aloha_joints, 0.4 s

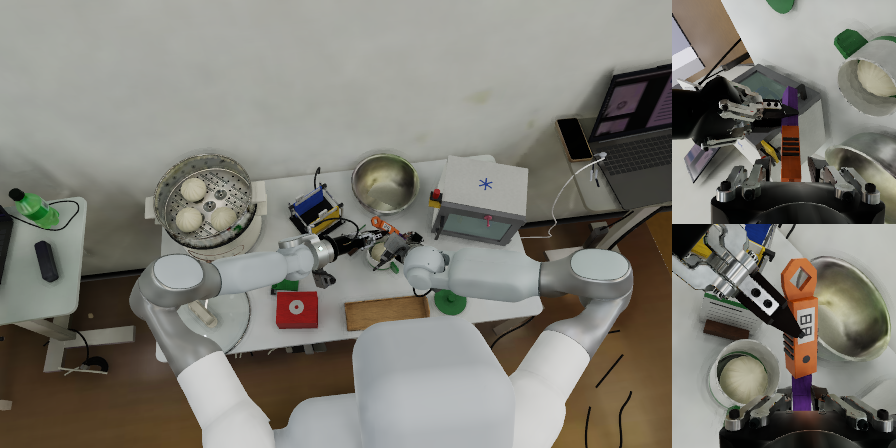R joints 24 42 -82 112 93 -41 47, 537 -170 173, 62 -2 -79, 57 -68 46, 19. L joints -35 -62 105 -92 36 8 -17, 544 -104 223, 36 -84 -40, 44 54 -72, 40. Camera 14 57 1409, 43 -3 -90, -11 -99 -2
[-0.603, -1.084, 1.839, -1.602, 0.626, 0.132, -0.298, 0.44, 0.416, 0.726, -1.436, 1.947, 1.629, -0.711, 0.828, 0.21]

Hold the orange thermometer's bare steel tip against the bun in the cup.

[-0.577, -1.126, 1.823, -1.556, 0.616, 0.133, -0.293, 0.38, 0.416, 0.726, -1.436, 1.947, 1.629, -0.711, 0.828, 0.00]
